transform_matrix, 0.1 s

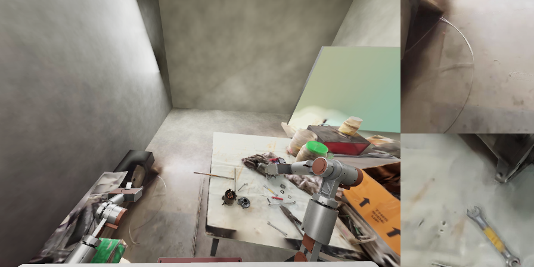R 516 -406 201, 58 -1 -82, -2 -100 0, 84. L 549 421 -15, 75 1 -66, -1 -100 -3, 84. Base. Camera 58 -2 801, 80 0 -61, -1 -100 0
right matrix: 0.816 -0.016 0.578 0.516 -0.012 -1.000 -0.009 -0.406 0.578 0.001 -0.816 0.201; gripper: 0.084
left matrix: 0.660 -0.010 0.751 0.549 -0.026 -1.000 0.009 0.421 0.751 -0.025 -0.660 -0.015; gripper: 0.084
base: 0.000 0.000 0.000

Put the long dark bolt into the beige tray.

right matrix: 0.827 -0.058 0.559 0.517 -0.052 -0.998 -0.026 -0.399 0.560 -0.007 -0.829 0.198; gripper: 0.056
left matrix: 0.661 -0.010 0.751 0.549 -0.025 -1.000 0.008 0.421 0.750 -0.024 -0.661 -0.015
